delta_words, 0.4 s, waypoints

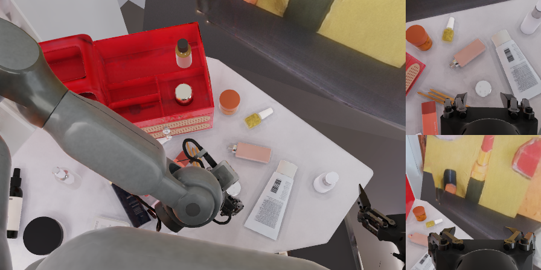R 333 867 139, -6 56 82, 100 -2 8, 89. L 54 1025 155, 26 94 22, 64 0 -77, 64. Camera 1107, 0 97 26, 100 0 0

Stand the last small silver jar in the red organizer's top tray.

L right 13 down 57 away 10 tipaway 0 open 1
